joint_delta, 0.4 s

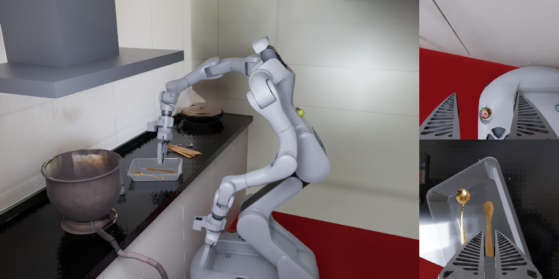R joints 36 -46 -108 -90 160 -34 -45, 516 -82 54, 6 30 -95, -11 -94 -31, 21. L joints 83 0 0 -102 1 54 0, 230 233 -285, 26 1 -97, 0 -100 -1, 119. Base. Camera -45 1648 832, 16 -93 -34, -99 -17 0

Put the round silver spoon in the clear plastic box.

R534471505471527487471501 B500500500
